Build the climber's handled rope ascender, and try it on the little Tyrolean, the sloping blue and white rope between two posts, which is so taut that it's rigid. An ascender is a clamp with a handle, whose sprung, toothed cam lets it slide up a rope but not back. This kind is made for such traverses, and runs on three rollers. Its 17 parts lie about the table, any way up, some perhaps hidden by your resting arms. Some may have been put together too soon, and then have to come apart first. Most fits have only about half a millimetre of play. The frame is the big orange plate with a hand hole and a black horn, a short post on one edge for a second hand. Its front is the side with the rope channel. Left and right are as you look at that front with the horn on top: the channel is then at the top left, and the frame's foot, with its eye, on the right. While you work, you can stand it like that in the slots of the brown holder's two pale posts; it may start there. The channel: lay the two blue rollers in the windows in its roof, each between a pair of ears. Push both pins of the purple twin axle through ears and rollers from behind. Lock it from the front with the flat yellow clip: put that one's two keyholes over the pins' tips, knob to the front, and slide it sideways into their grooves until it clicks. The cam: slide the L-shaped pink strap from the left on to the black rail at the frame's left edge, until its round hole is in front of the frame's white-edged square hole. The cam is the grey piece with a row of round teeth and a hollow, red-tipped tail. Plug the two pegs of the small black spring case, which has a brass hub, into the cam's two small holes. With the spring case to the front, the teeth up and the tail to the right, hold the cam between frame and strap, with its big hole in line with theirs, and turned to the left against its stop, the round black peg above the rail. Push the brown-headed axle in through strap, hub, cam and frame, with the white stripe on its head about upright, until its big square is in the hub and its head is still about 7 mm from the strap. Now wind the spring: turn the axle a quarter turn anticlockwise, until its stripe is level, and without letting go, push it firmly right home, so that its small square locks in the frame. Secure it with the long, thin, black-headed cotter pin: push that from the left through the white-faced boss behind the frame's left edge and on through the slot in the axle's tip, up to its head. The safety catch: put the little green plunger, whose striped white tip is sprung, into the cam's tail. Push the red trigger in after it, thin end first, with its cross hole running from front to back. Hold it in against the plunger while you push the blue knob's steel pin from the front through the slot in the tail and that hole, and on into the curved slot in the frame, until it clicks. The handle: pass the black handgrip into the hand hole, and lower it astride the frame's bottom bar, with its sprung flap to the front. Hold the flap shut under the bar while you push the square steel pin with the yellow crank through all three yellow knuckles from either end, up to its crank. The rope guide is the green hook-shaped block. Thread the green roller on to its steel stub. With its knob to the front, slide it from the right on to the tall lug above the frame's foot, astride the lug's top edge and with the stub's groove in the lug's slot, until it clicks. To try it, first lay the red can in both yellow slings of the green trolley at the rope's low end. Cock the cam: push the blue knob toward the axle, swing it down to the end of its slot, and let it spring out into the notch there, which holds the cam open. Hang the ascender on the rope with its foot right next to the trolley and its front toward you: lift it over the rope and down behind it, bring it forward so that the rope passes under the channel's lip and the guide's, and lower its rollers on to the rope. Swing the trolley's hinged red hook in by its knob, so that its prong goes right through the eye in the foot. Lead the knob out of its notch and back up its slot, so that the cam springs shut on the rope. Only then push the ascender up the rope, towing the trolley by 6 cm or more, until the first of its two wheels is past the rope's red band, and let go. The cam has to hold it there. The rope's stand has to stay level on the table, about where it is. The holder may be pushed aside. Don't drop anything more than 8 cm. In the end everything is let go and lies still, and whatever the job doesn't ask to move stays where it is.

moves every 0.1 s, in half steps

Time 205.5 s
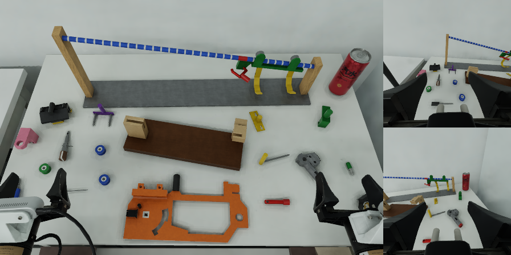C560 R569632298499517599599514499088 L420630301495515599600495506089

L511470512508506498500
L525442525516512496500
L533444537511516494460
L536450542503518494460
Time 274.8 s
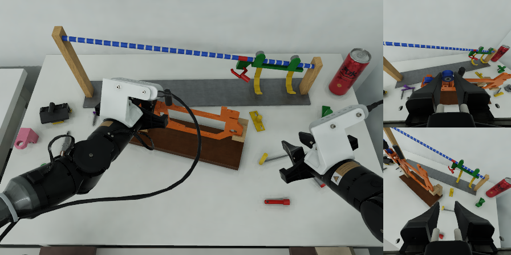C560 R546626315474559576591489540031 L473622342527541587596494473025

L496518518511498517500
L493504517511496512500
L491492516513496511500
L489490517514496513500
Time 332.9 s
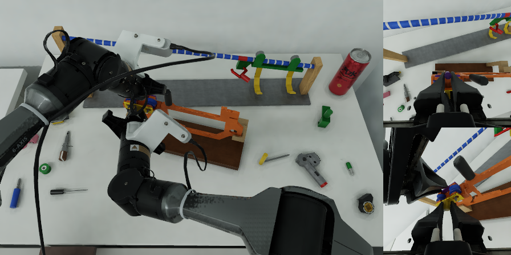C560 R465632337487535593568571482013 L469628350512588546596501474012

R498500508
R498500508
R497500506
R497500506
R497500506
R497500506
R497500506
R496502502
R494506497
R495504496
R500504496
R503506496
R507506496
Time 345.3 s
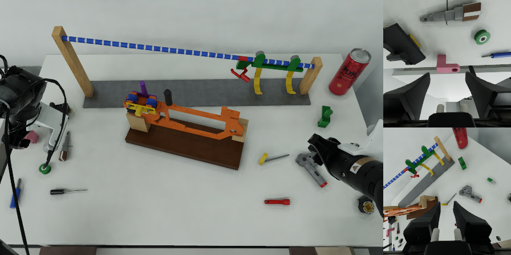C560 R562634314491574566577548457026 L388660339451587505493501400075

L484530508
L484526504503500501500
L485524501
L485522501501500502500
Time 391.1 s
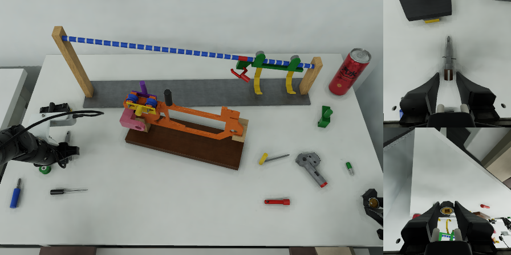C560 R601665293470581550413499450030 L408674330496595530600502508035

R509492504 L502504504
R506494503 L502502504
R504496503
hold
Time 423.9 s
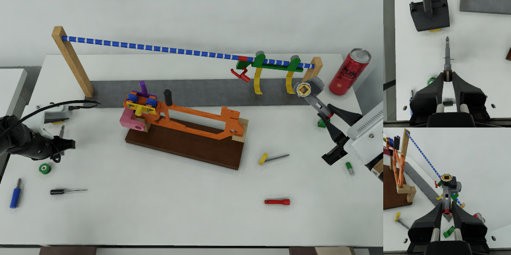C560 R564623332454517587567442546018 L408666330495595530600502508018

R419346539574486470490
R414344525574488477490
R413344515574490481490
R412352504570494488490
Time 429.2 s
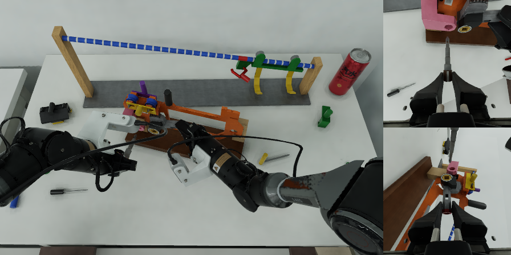C560 R491646335437520575475403505018 L457649314525593526595482474018

R501500511
R500502509
R501504506
R500504504
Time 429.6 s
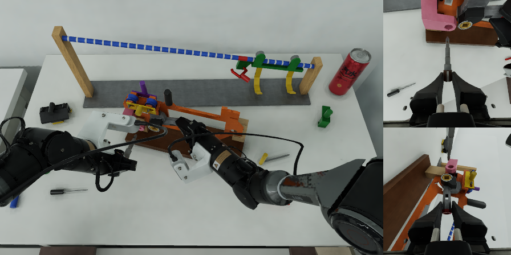C560 R491645336437520575475403505018 L457649314525593526595482474018

R499506503
R499506503
R500506500
R500508500
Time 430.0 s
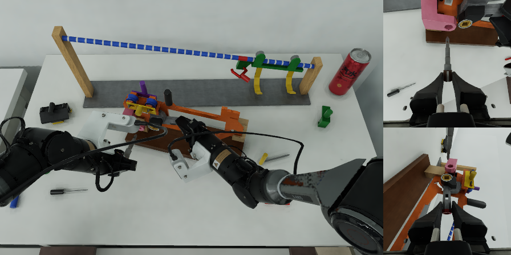C560 R491645337437520575475403505018 L457649314525593527595482474018

R500506500
R500504500
hold
hold
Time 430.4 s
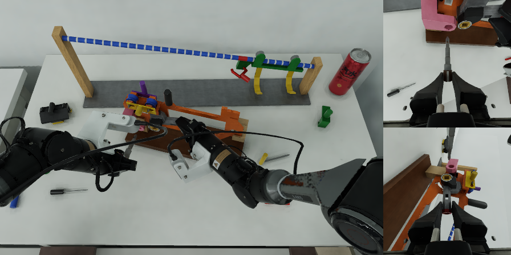C560 R491645336437521575475403506018 L457649314525593527595482474018

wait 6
R497498504502500504490
R496494509
R491492509504500507490
R488488507505498509490
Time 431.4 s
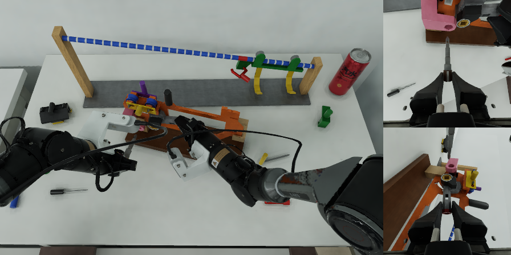C560 R490645338437520575476403506018 L457649314525593527595482474018

R484490504505498509490
R481490503504498507490
R480490504504500507490
R479490502504500507490
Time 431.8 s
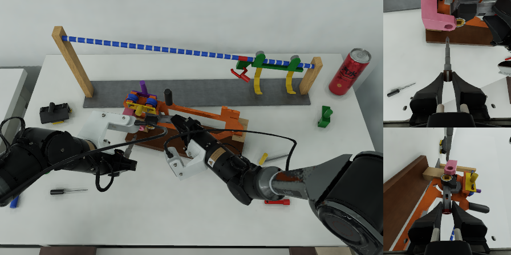C560 R487646338435518574478403504018 L457649314525593527595482474018

R480492504502500508490
R480492504502500508490
R481496503501502506490
R482498500
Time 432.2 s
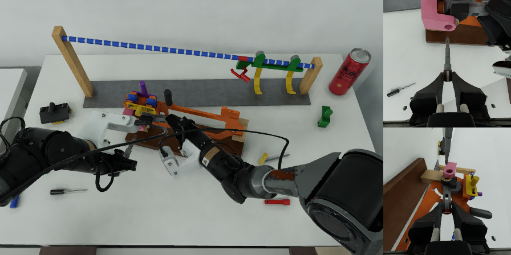C560 R484647339435517574480402505018 L457649314525593527595482474018

R487496500
R491496500501500502490
R493496499500500500490
R492488498
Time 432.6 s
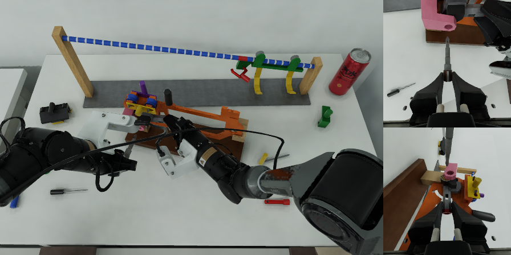C560 R483647339435517574480402505018 L457649314525593527595482474018

R492484498503500501490
R495484498
R496484497
R496484497
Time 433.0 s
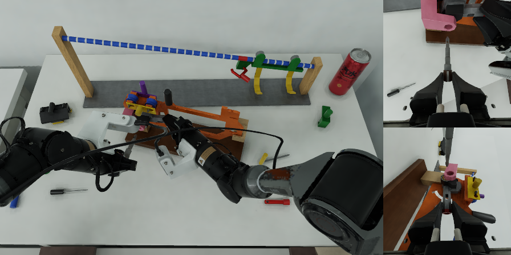C560 R483647340435518574480402505018 L457649314525593527595482474018

R496484497
R496486497
R496484497
R497486499
R499488498
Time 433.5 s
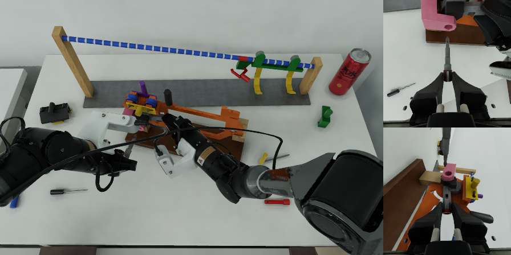C560 R482646340435517575480402505018 L457649314525593527595482474018

R499494498
hold
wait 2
R503496501
R504494503
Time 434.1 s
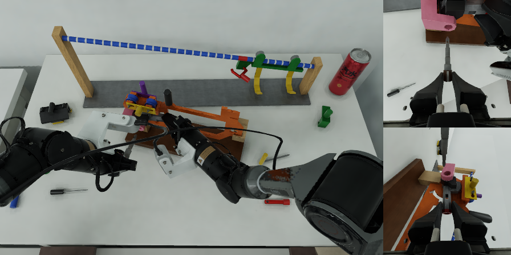C560 R482645339436516575480402505018 L457649314525593527595482474018

R504494503
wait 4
R500502500
R500504500
R500504500
R500504500
R500504500
R500504500
R500504500
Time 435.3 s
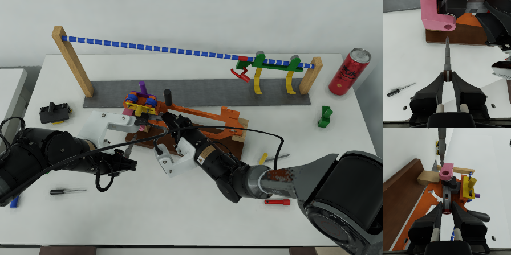C560 R482645340435516575481402504018 L457649314525593527595482474018

R500504500
hold
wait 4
R502504499 L503498505504498498490
R502504499 L506496511507498496490
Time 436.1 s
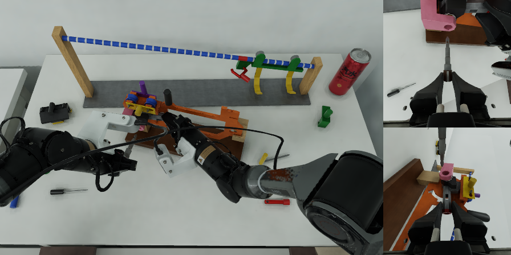C560 R482645340435516575481402504018 L457649314525593527595482474018

R500504500 L507496517511496494490
R500506500 L507496517511496494490
R502506499 L505498509507498496490
R502504499
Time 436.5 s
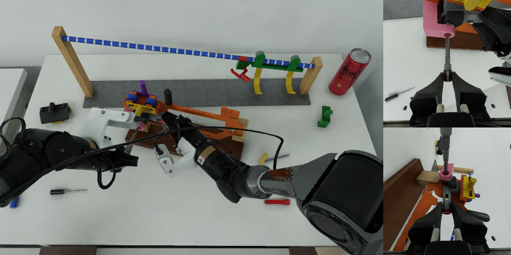C560 R482645340435515575481402504018 L458648317527591532595481475018

R502504499
R500504500
R500504500
hold
hold
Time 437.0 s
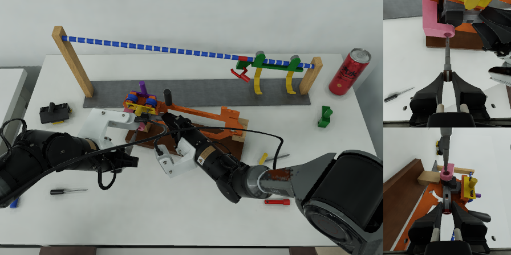C560 R482645340435516574481402504018 L458649316527591532595481475018

hold
hold
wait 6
L503498510502500499490
L504494520
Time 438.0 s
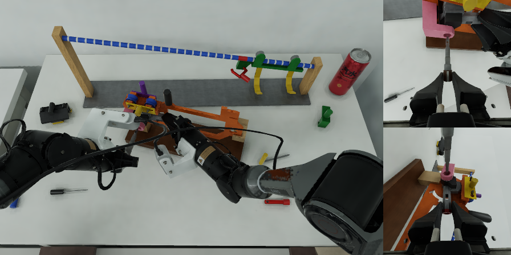C560 R482646340435516574481402504018 L458648317527591532595481475018

L507494526
L506494528
L503498528
L503498528
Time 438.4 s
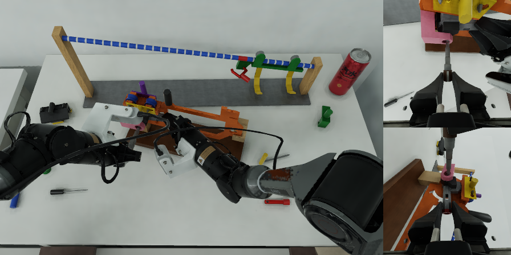C560 R482646340435516574481402504018 L459648320528590533595481474018

L503500528
L503498528
L502498526
L504498525
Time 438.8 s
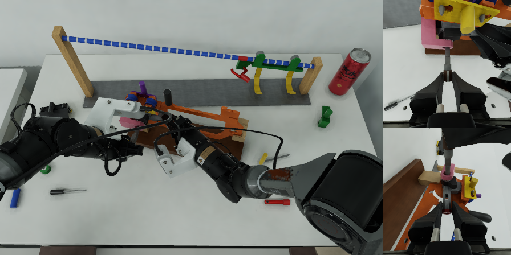C560 R482646340435516574481402504018 L460648323527591532595481474018

L503498523
L503498523
L502496521
L502496521
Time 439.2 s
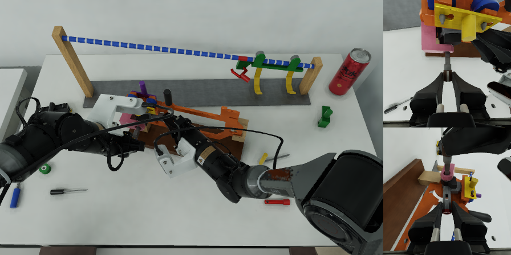C560 R482646340435516574481402504018 L461648325527591532595481474018

L503496523
L503496523
L502494521
L502494521
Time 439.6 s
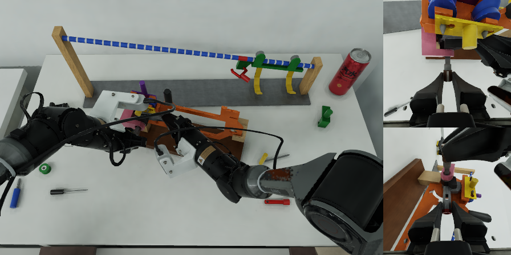C560 R482646340435516574481402504018 L461648328527591532595481474018

L502494521
L502494521
L501494520
L503494519
